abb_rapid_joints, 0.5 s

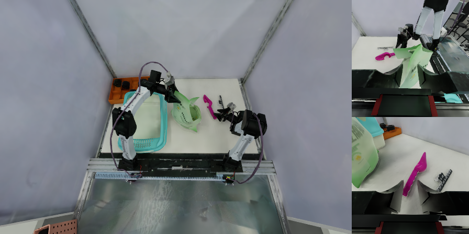R joints -20 115 31 73 -66 -9, 385 -286 66, 70 72 -7, 72 -70 -2, 41. L joints -21 113 104 -38 78 39, 359 -4 275, -22 -96 -15, -97 20 13, 46. Camera -162 -7 970, 49 3 -87, 2 -100 -3
T_ROB_R: MoveAbsJ [-20.1,115.0,30.6,73.4,-66.0,-9.2], vmax, fine, tool0;
T_ROB_R: g_MoveTo 41.1;
T_ROB_L: MoveAbsJ [-21.0,113.4,104.3,-38.3,78.4,39.2], vmax, fine, tool0;
T_ROB_L: g_MoveTo 46.1;

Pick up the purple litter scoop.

T_ROB_R: MoveAbsJ [-19.9,115.3,31.0,73.5,-66.0,-8.6], vmax, fine, tool0;
T_ROB_R: g_MoveTo 39.9;
T_ROB_L: MoveAbsJ [-21.1,113.5,105.0,-39.4,78.6,39.7], vmax, fine, tool0;
T_ROB_L: g_MoveTo 0.4;
